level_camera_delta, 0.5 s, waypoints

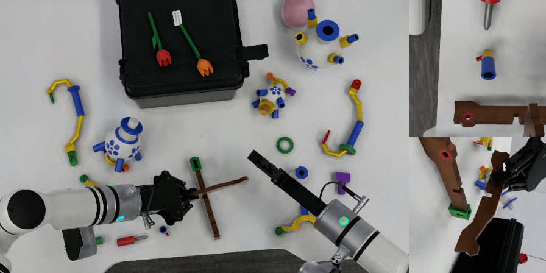R 94 844 190, -69 27 67, -37 -93 -1, 32. L -25 901 141, 68 71 18, -30 4 95, 7. Camera 977, 0 96 27, 100 0 0

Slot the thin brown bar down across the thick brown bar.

R506510518497485498501 L498526500504502502493
